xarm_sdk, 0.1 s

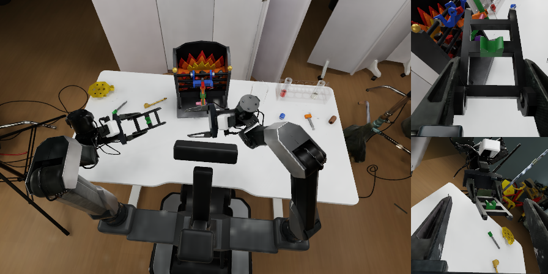R 237 59 289, -26 96 6, 75 17 64, 70. L 262 241 224, 49 -87 -8, -78 -40 -48, 60. Camera -163 -15 902, 50 3 -87, 8 -100 1
right.set_servo_cartesian([236.8, 59.2, 288.7, 84.9, -49.8, -160.8])
right.set_gripper_position(635)
left.set_servo_cartesian([261.8, 240.8, 223.8, -99.6, -61.1, -142.1])
left.set_gripper_position(541)

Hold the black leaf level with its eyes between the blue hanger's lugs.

right.set_servo_cartesian([236.8, 59.1, 288.7, 84.9, -49.8, -160.9])
right.set_gripper_position(639)
left.set_servo_cartesian([248.2, 210.3, 242.2, -96.8, -57.4, -149.1])
left.set_gripper_position(169)
